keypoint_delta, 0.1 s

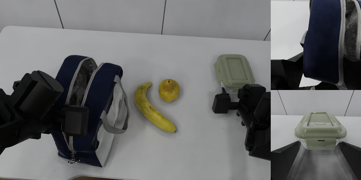R 330 648 452, 0 32 95, 100 1 0, 86. L -183 507 289, 13 78 61, 99 -4 -15, 54. Camera 673, 0 82 57, 100 0 0

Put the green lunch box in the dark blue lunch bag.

R500500502500499499500499500 L496500500489498507508502495
